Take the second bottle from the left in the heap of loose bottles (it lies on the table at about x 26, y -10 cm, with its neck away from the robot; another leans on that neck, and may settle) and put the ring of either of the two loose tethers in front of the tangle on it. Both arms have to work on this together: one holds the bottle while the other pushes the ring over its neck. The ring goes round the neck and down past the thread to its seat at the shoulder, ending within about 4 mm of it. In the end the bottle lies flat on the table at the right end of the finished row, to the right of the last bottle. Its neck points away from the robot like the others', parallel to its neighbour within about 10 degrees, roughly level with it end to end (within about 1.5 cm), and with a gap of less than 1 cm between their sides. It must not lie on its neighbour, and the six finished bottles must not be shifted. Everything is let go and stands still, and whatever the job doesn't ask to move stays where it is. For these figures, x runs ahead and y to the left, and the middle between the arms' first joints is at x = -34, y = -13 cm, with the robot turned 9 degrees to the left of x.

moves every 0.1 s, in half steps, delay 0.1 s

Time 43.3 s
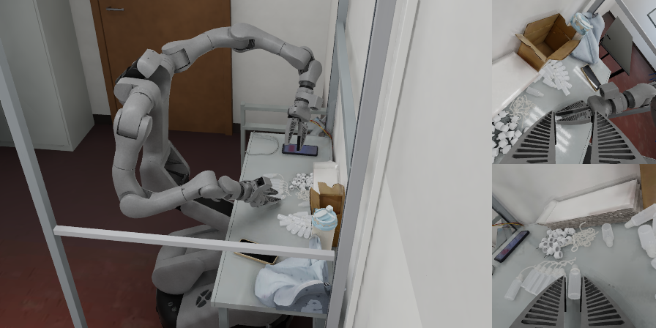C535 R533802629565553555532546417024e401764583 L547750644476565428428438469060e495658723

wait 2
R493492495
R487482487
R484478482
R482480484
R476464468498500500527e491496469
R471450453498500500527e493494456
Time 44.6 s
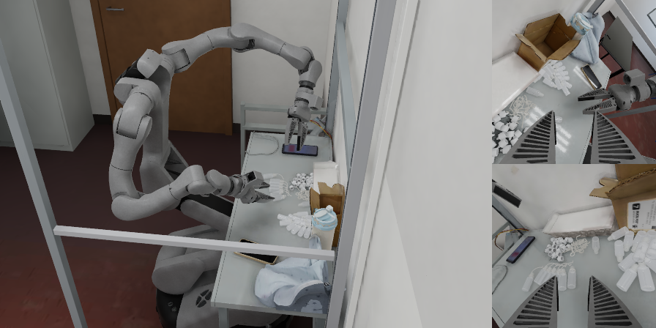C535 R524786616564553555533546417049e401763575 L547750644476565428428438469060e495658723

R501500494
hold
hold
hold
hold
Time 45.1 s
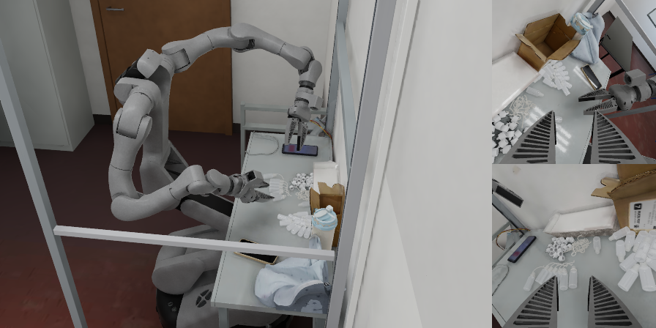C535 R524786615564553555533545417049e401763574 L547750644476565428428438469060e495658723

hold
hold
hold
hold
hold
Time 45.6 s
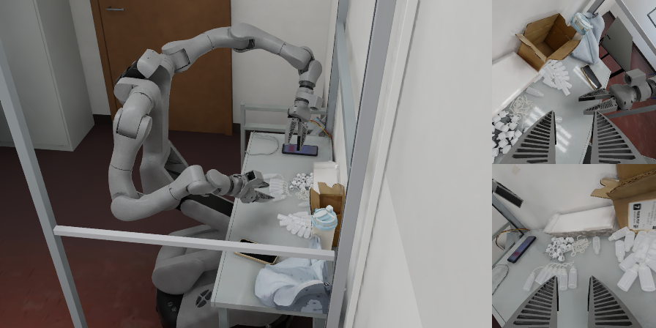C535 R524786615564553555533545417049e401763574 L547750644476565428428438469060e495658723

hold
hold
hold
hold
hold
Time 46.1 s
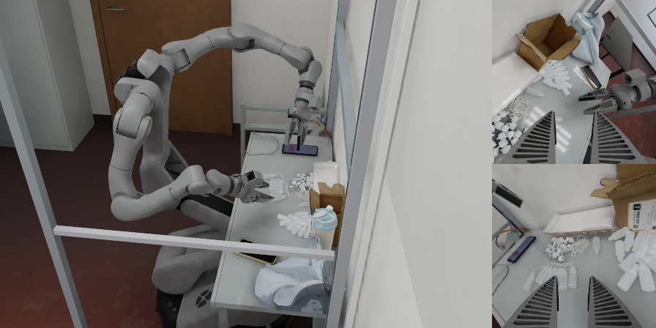C535 R524786615564553555533545417049e401763574 L547750644476565428428438469060e495658723

done
